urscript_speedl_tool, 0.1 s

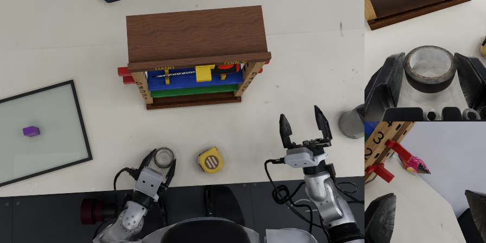R 258 688 135, -26 -13 96, 71 -70 9, 72. L -46 795 46, 40 31 87, 91 1 -42, 51. Camera 831, 0 99 17, 100 0 0

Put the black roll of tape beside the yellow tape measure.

speedl(in_tool([0.000, 0.000, 0.000, 0.00, 0.00, 0.00]), a=5) # right
rq_move(33) # right
speedl(in_tool([-0.012, -0.004, 0.002, 0.00, 0.00, 0.00]), a=5) # left
rq_move(224) # left
